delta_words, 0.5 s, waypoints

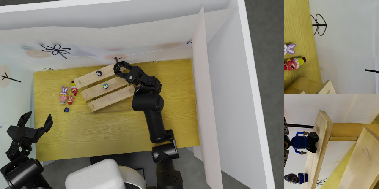R -139 1130 285, -73 51 45, -53 -1 -85, 23. L -509 1114 50, 12 58 81, 99 -2 -14, 92. Camera 1349, -1 99 12, 100 1 0

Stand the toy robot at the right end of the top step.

R right 2 tipaway 0 open 18
